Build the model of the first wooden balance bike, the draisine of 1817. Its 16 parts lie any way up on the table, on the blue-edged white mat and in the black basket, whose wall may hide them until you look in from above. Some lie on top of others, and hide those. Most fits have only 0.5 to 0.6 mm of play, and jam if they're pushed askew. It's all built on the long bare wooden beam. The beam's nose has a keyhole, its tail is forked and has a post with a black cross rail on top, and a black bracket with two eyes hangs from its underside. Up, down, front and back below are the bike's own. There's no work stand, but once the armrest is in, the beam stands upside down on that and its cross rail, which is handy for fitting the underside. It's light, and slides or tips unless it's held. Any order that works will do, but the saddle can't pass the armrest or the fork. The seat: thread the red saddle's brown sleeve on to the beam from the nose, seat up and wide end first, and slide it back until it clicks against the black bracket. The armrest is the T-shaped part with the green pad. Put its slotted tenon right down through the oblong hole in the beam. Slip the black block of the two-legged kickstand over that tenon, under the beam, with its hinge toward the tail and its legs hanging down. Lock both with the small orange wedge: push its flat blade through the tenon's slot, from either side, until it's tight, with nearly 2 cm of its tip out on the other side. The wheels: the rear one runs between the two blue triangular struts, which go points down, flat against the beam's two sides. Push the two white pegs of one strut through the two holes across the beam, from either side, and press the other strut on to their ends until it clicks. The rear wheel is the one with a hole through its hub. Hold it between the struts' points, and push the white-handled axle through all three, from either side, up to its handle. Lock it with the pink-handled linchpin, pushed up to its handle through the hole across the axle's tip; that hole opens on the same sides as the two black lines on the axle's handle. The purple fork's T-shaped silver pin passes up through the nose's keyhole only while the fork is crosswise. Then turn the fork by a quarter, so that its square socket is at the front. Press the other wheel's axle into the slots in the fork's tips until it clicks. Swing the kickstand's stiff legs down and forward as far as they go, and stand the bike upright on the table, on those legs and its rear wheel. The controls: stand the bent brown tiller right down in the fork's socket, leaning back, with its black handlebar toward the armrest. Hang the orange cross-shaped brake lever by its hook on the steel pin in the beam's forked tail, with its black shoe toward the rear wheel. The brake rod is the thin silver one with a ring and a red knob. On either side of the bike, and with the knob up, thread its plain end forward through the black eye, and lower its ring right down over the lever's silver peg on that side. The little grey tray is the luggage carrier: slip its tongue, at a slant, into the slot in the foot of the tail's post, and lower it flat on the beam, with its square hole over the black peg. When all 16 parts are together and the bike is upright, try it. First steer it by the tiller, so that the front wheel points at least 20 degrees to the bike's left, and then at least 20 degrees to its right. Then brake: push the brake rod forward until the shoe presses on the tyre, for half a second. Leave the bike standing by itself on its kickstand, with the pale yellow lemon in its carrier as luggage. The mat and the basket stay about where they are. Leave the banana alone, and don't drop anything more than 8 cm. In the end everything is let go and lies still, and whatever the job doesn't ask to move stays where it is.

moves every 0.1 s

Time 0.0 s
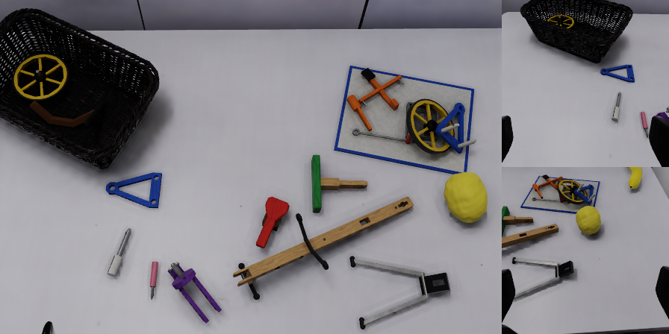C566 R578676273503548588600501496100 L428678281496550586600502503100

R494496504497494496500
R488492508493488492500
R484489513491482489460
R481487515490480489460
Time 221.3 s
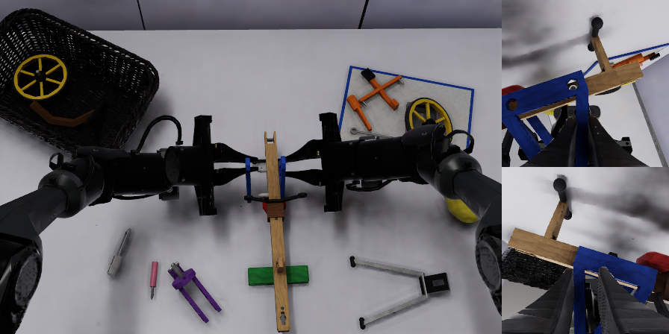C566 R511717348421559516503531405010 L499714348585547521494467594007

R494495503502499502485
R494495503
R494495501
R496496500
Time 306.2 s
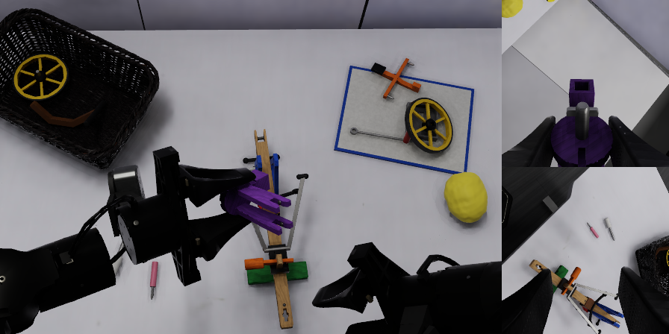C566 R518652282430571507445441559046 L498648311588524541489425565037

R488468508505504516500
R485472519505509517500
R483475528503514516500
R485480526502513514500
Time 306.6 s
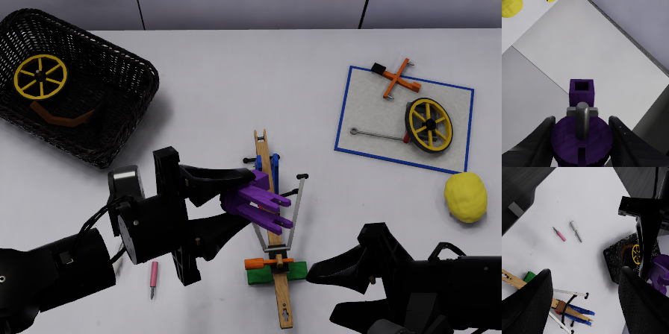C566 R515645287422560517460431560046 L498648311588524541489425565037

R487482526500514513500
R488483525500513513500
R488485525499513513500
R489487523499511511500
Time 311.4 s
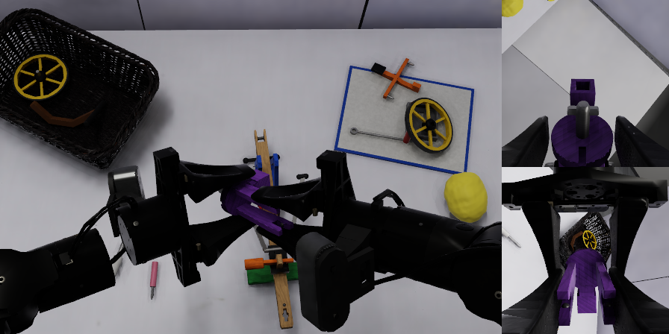C566 R501642305418544536489425566029 L498648311588524541490425565047

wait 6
L491498495
L481496490
L471501486496499501500
L467510484491498503500
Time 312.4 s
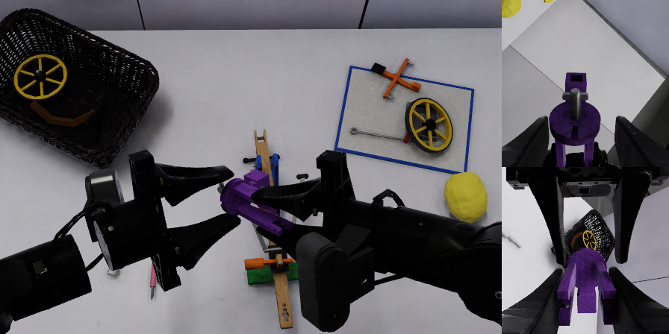C566 R501642305418543536490425566029 L492646309587523543487426566047

L471524491484496504500
L478536496479494505500
L489545503477494505483
L497548506477496505483
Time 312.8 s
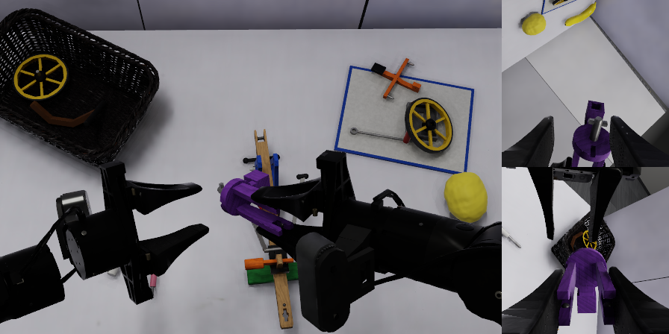C566 R501642305418543536490425566029 L484654309583535543485439578035

L501541507482498504491
R499509498496500498490 L506542506483500504500
R497517497493500495490 L509546506482501504500
R497522497491500494490 L509545506482501504500
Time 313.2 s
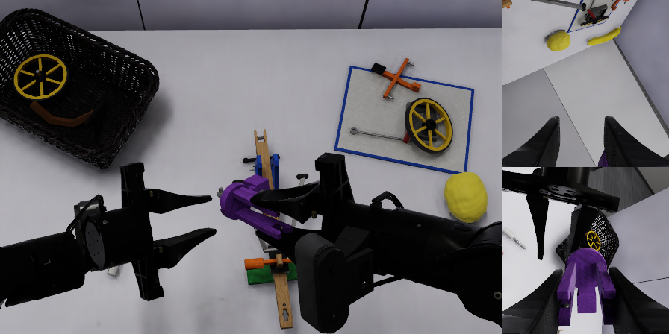C566 R500643304418546535489428568029 L486667311581546536487454588031

R497530497488500491490 L508548505482500504500
R497534497486500490490 L508549504482500505500
R497535496486501489490 L508548502483500505500
R498534496486502489490 L508549500483500506500
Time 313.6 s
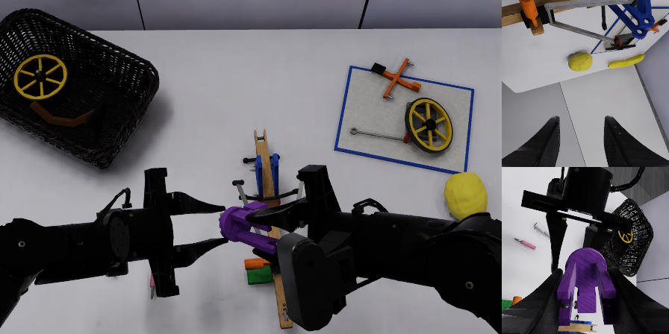C566 R499653302423558527483440578029 L489680313579556526489471595031

R500533495487502489490 L507550499483499506500
R501532496487502489490 L506550497483499506500
R502534495487503488490 L505550495483499507500
R503536495486504486490 L505551492483500507500
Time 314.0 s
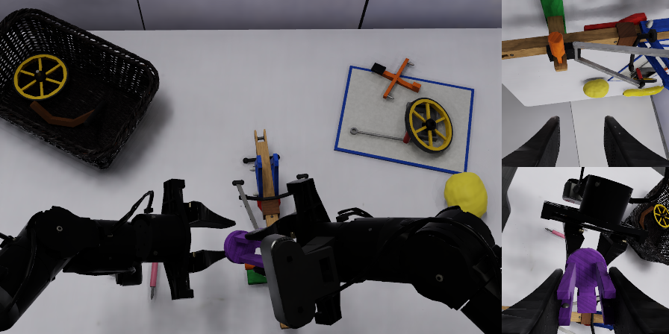C566 R500663300431569519479455587029 L492695312575564516490487599031

R503531496488504488490 L503544492485500506500
R506533495488505486490 L502539491487500506500
R508536494487505484490 L501536490488500506500
R511539493486507481490 L501526492492500505500
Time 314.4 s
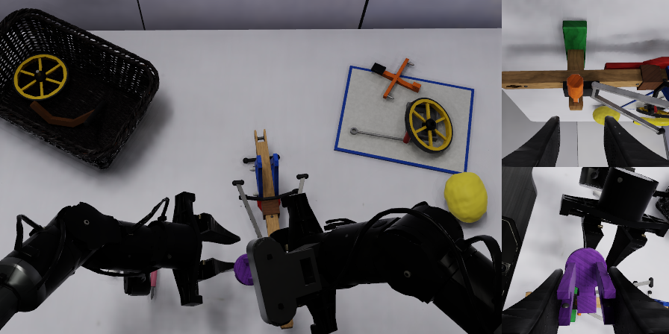C566 R501673297442581511478472594029 L493706311571570508490499599031

R514540493485508480490 L499517494495500503500
R516539493487509479490 L499510496497500502500
R517537493488509479490 L499508496
R512525496492506485490 L499507496
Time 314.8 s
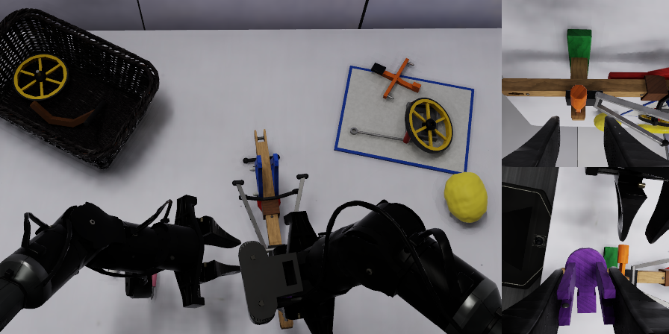C566 R506685294461592501484492598029 L493707310570571507489501599031

R511523498495505488490 L499507496
R510522499496505489490 L498506497
R510523499496505489490 L498505498
R510523498496504490490 L499502499
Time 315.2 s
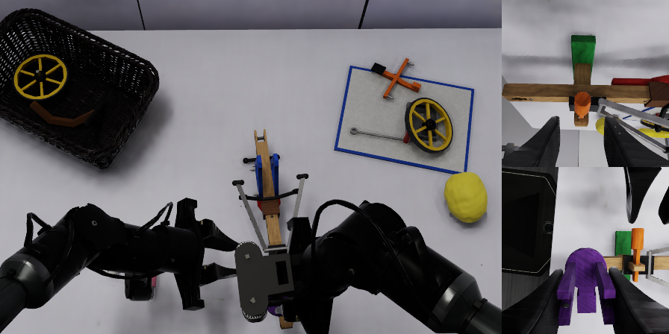C566 R508690294469595499489498599029 L493709309570572505490502599031

R508521499498502492490
R506519499499501495490
R505517500499500496490
R503516501
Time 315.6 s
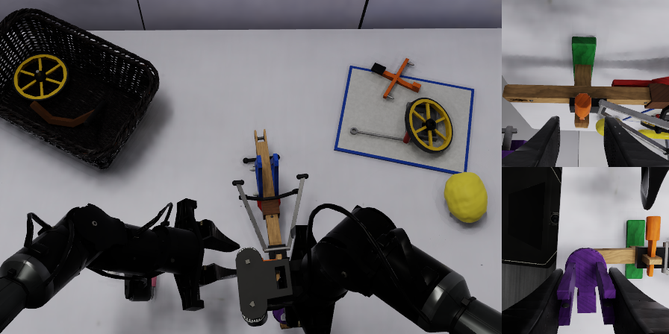C566 R509695293474596496490502599029 L492709309569572505490503599031

R502515502
R501515502
R501513502
R501510502
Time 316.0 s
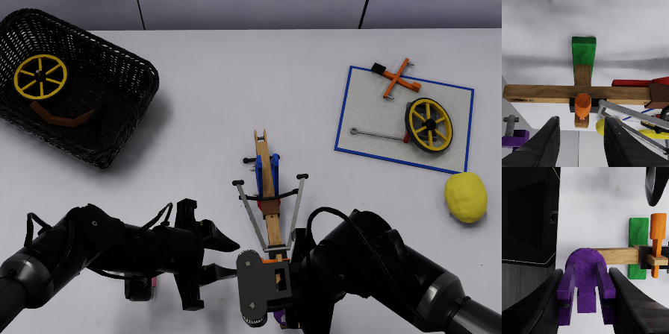C566 R510697293474597496491502600029 L492709309569572505490503599031

R500507502
R500505502
R500505501
R500505501
R501504501
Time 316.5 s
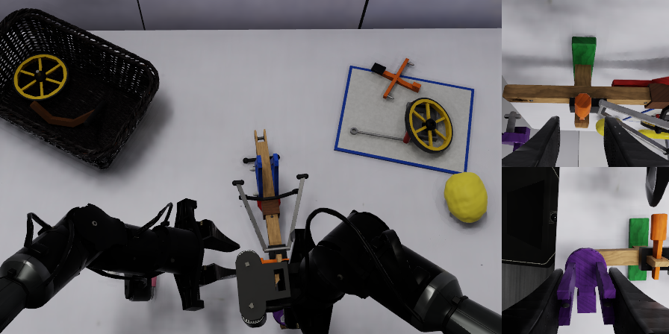C566 R509698293474597496491502600029 L492709309569572505490503599031

R501503501
R501502501
hold
hold
hold
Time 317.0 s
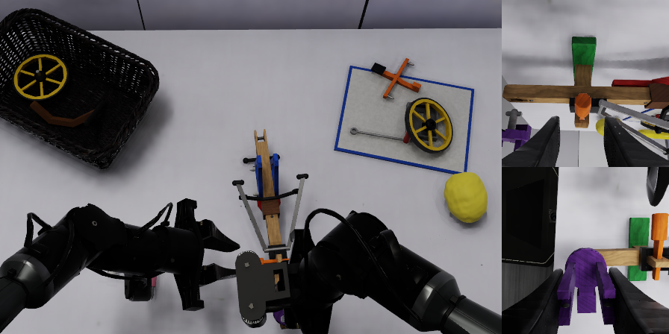C566 R510699293475597496490502600029 L492709309569572505490503599031

hold
hold
L507506501
L512510502501500499500
L515512503
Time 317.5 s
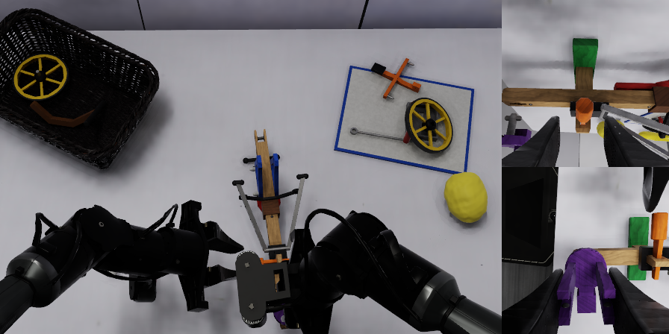C566 R510699293475597496490501600029 L494711309569572505490503599031

L514511504
L511510503
L509508502
L508507502
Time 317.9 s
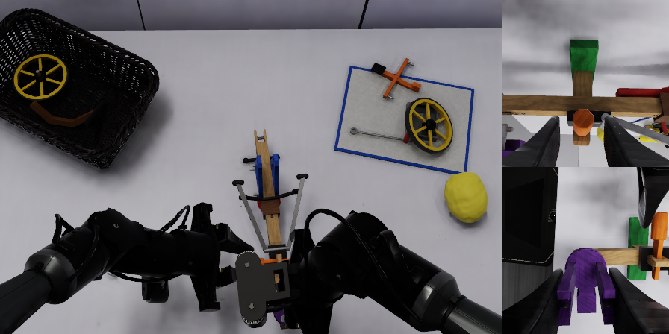C566 R510699293475597496490501600029 L498714310570572505490502599031

L507505502
L507505502
L508505502
L507504502
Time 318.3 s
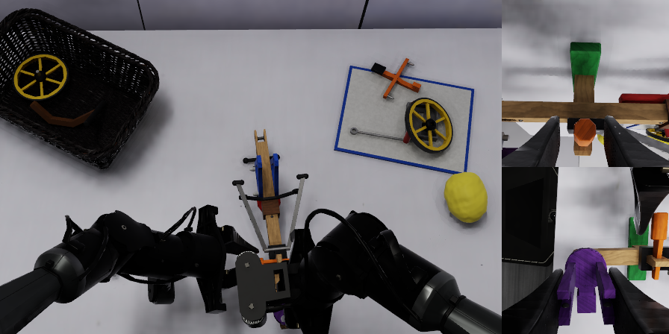C566 R510699293475597496490501600029 L499716310569572505490503599031

L505502503501499499469
L504499503501499499469
L503499503501500499483
L502499501500500499487
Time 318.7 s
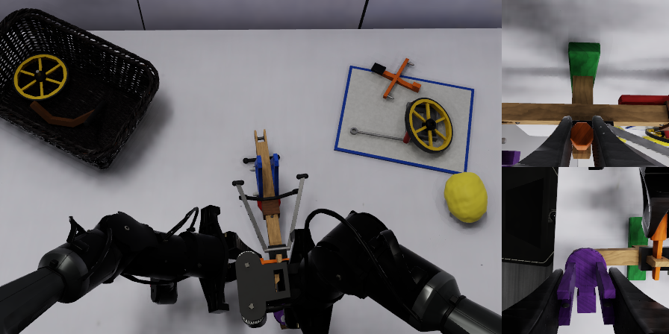C566 R510699293475597496490501600029 L500717310570572506489502599013

L502499501500500499487
L502499501500500499487
L502499501
L501499501
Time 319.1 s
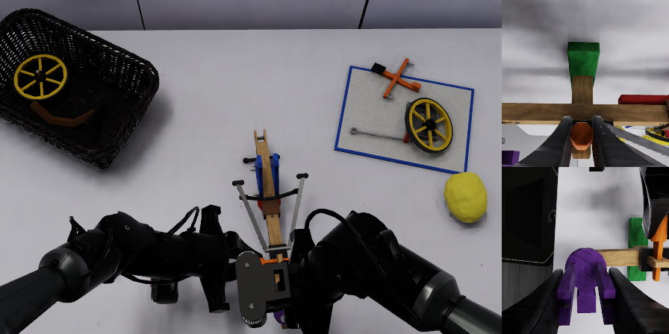C566 R510699293475597496490501600029 L500717310570571506489502599013

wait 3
R501502501
R502504502
R502506503501500500490
R502507503
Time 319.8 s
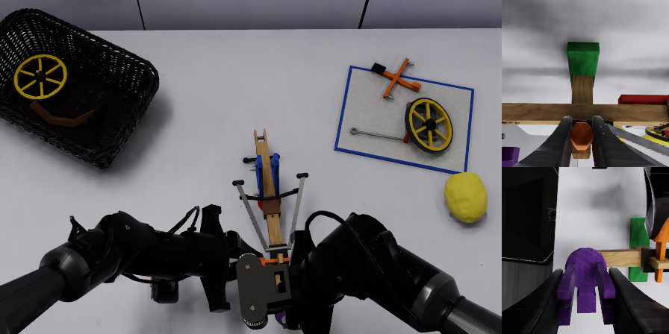C566 R510700293475597496489501599029 L500717310570571506489502599013

R501505503
R501503502
R500501502
R500500502
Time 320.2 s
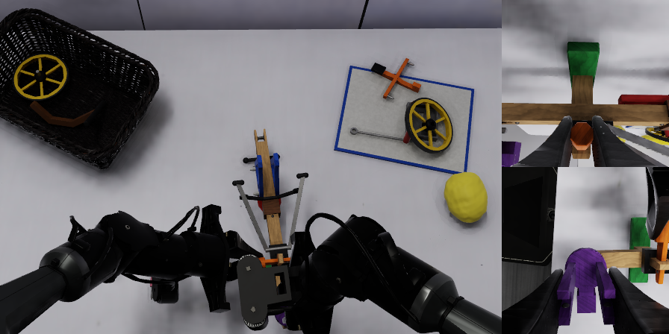C566 R510701293475597497489501599029 L500717310570571506489502599013

R500500502
R500500502
R500500502
R501500502
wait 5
R500500500
R500501500
R500502501
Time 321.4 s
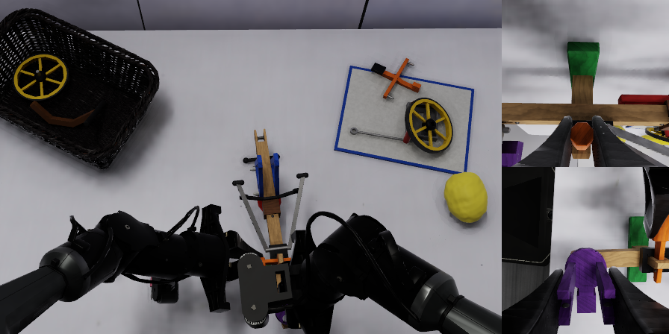C566 R510701294475597497490500599029 L500717310570571506489502599013

R500503501
R500502500
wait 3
R500501499
R500502499
hold
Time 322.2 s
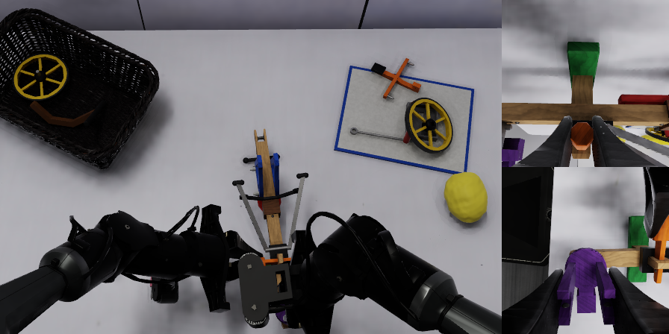C566 R510702294475597497490500599029 L500717310570571506489502599013

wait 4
R499500500
R499501500
R499502500
R499503500
R499503500
R499504500
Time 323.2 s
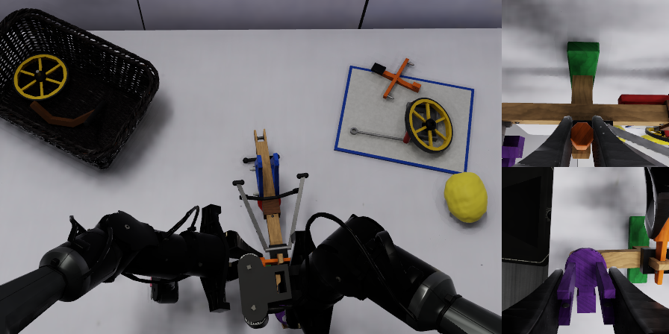C566 R510703294475597497490500599029 L500717310570571506489502599013

R500505500
R500504500
R499503500
hold
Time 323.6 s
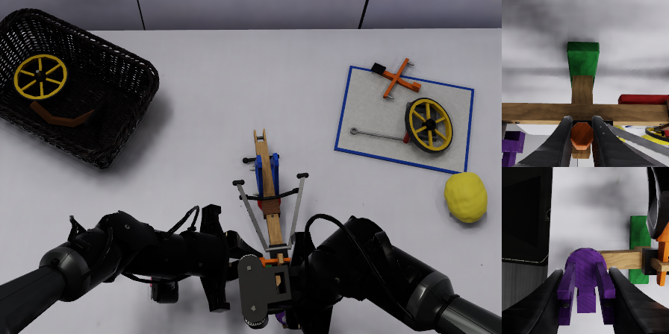C566 R510704294475597497490501599029 L500717310570571506489502599013

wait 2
R499503500
R499506500500499500490
R499508500
R499509500
R499506499
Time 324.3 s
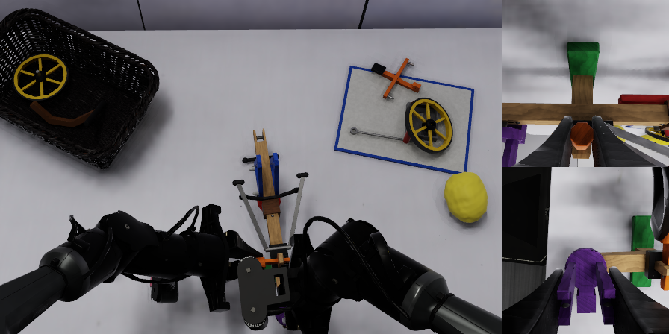C566 R510707294476597497489501599029 L500717311570571506489502599013

R499504499
R499503500
R500503500
R500503500
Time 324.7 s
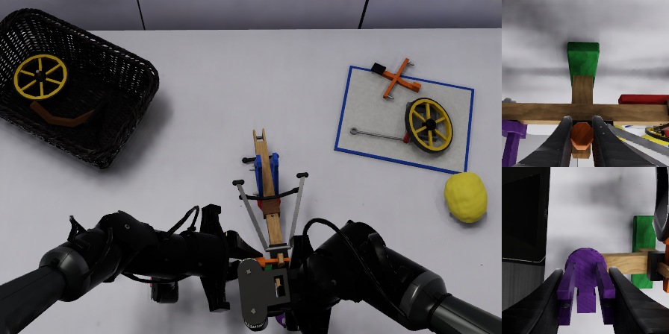C566 R510708294476597497489500599029 L500717311570571506489502599013

R499502499
hold
hold
hold
R500500500500507500490
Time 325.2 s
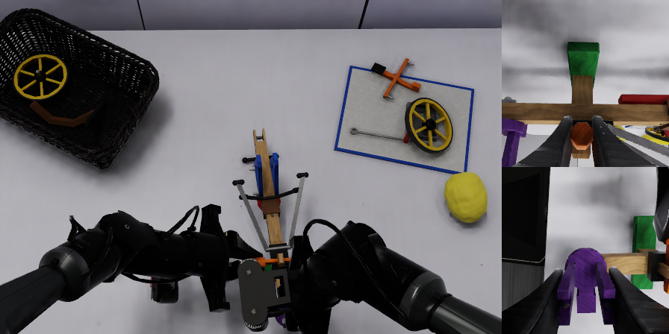C566 R510708294476597497489500599029 L500717311570571506489502599013

R500499501500514500490
R500499501500519500490
R502499501500521500490
R503500501500522500490
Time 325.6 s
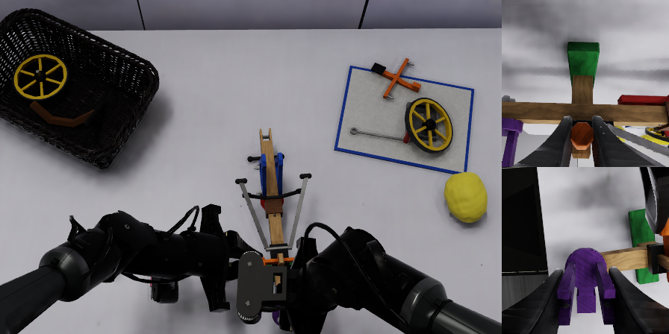C566 R510708294475597501508501600029 L500717311570571506489502599013

R503500501500522500490
R503500501500522499490
R503500501500522499490
R503500501500522499490
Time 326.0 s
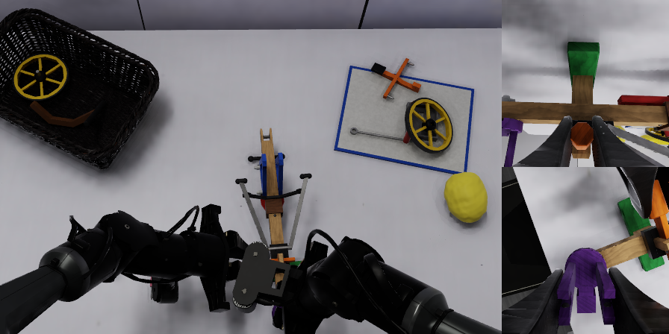C566 R510708294476597508535501594029 L500717311570571506489502599013

R503500501500522500490
R504500501500522500490
R504500501500522499490
R504500501500522499490
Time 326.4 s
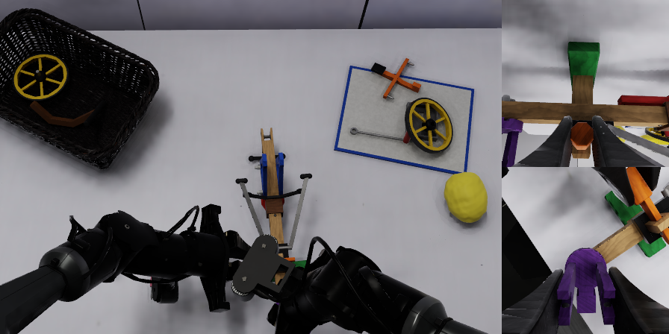C566 R510708294478597512553502585029 L500717311570571506489502599013

R504499501500522499490
R504500501500523499490
R505500500500523499490
R505500501500523499490
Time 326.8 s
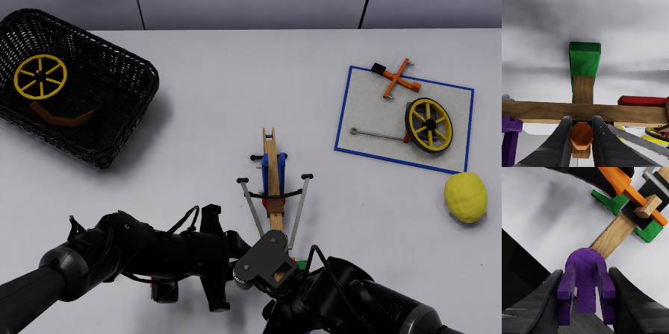C566 R510708294481597517572502569029 L500717311570571506489502599013

R505500501500522499490
R505500500499522498490
R505500500499522498490
R505500501499522498490
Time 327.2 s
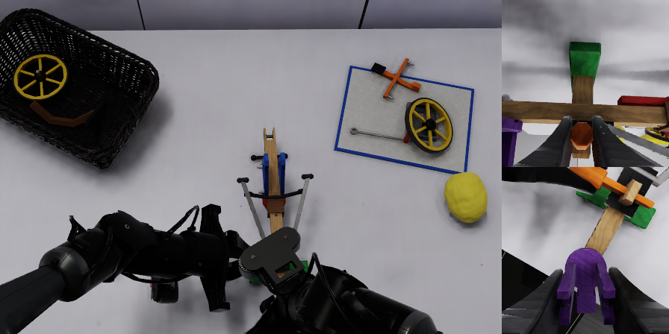C566 R510708294485597521587503550029 L500717311570571506489502599013

R505500501499522498490
R505500500499522497490
R505500500499523497490
R505500500500523497490
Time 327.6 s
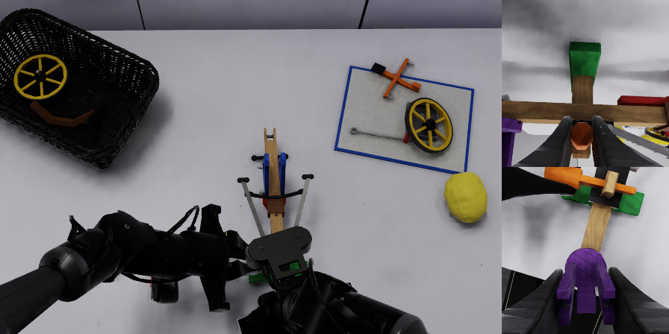C566 R510708294490597523596503528029 L500717311570571506489502599013

R505500501500523498490
R505500500500515498490
R504500501500508498490
R504500500500503497490
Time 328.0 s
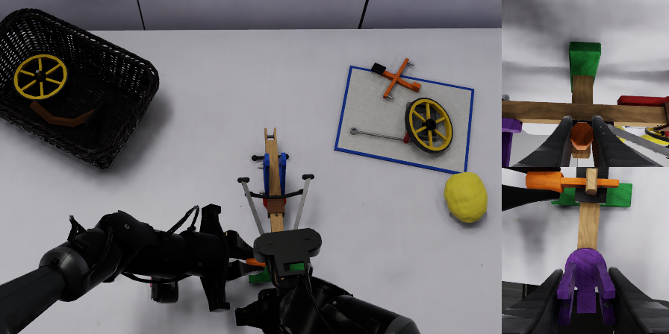C566 R510708294493597524599504512029 L500717311570571506489502599013

R503500501500501497490
R503500501
R503500501
R503500500
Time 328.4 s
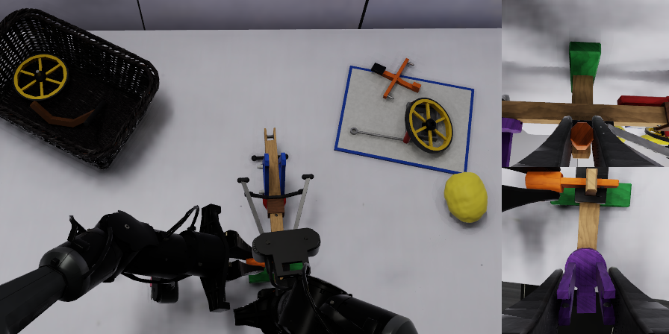C566 R510708294494597524599503512029 L500717311570571506489502599013

R503500500
R503500500
hold
hold
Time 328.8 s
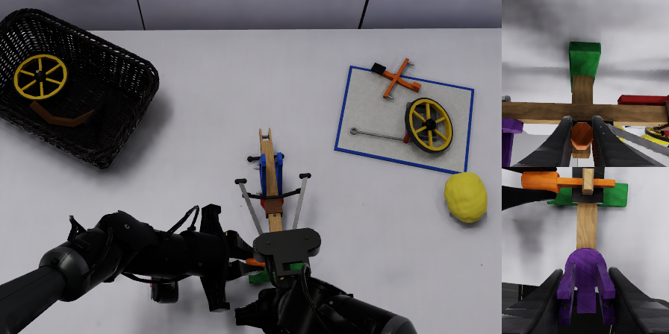C566 R511708294496597524599501512029 L500717311570571506489502599014

hold
R501500500500500500514
R501500500500500500511
R501500500500500500509
hold
